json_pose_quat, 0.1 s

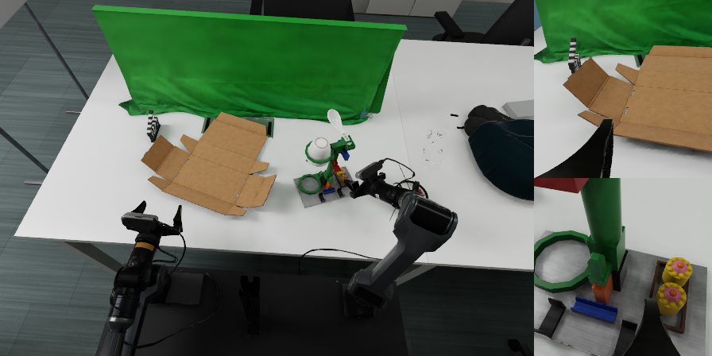R 388 -309 67, 65 48 -59, 61 -79 2, 49. L 185 299 155, 97 0 -23, -2 -100 -8, 100. Camera -167 -20 934, 52 2 -85, 7 -100 2
{"right": {"position": [0.388, -0.309, 0.067], "rotation": [0.138, -0.842, -0.290, -0.434], "gripper": 0.049}, "left": {"position": [0.185, 0.299, 0.155], "rotation": [0.024, -0.782, 0.033, -0.621], "gripper": 0.100}}

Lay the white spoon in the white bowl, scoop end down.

{"right": {"position": [0.399, -0.331, 0.114], "rotation": [0.076, -0.835, -0.280, -0.468], "gripper": 0.050}}
